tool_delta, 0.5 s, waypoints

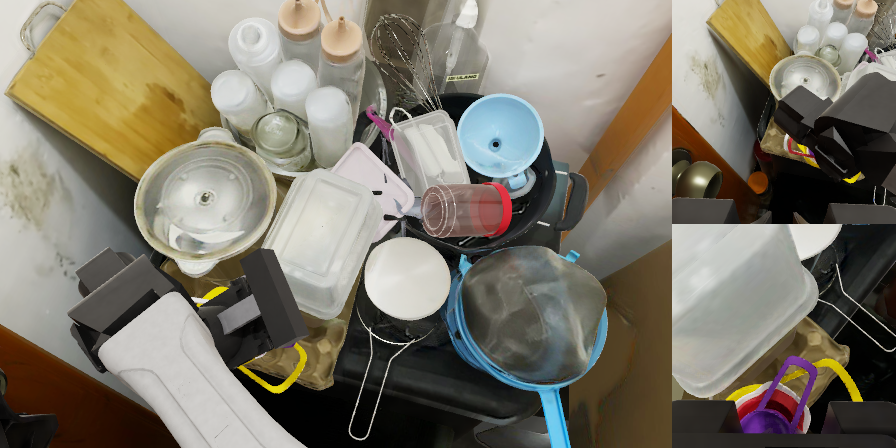R -125 602 188, 41 84 37, 41 19 -89, 18. L -230 401 59, 3 60 80, 100 0 -3, 18. Camera 729, -1 86 51, 100 1 0

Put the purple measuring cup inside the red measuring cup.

R499504503500499499499 L500501500500500500499
